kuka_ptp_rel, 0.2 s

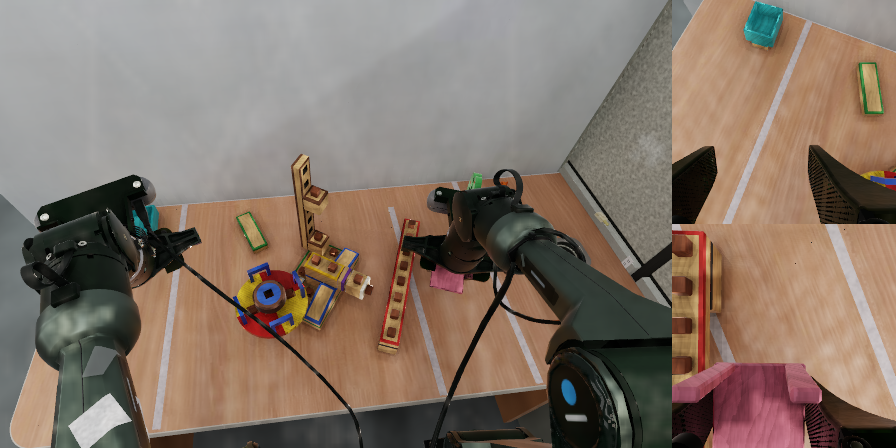R joints -5 83 -46 -6 46 20, 276 -185 95, 23 -7 -97, -34 -94 -1, 51. L joints 22 67 -51 0 48 -1, 265 268 200, 48 21 -85, 40 -92 0, 58. Camera -31 33 657, 59 -6 -80, -10 -100 0

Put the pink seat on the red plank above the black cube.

R: PTP_REL {A1 10.89, A2 -6.43, A3 4.54, A4 -2.90, A5 3.57, A6 12.48}
R: GRIP(10.1)
L: GRIP(59.6)
